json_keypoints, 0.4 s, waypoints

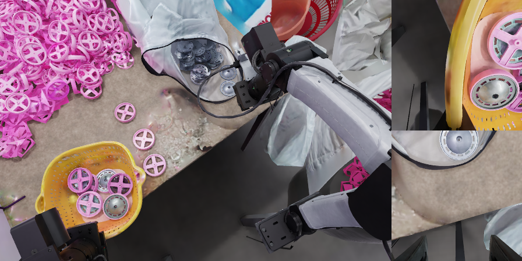R 338 -244 125, 25 -3 -97, -8 -100 1, 52. L 176 231 111, 24 -4 -97, 95 -20 24, 4. Camera 118 17 706, 32 -15 -94, -42 -91 0
{"right": {"points": [308.1, -240.9, 241.0, 341.0, -208.4, 124.6, 334.9, -280.0, 125.1]}, "left": {"points": [147.4, 236.6, 227.1, 187.4, 229.0, 113.6, 165.0, 233.6, 107.9]}}

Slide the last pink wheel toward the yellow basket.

{"right": {"points": [308.3, -240.8, 241.1, 341.0, -208.6, 124.6, 334.9, -279.6, 125.1]}, "left": {"points": [171.8, 248.0, 226.1, 213.8, 256.7, 113.6, 194.7, 254.4, 108.1]}}
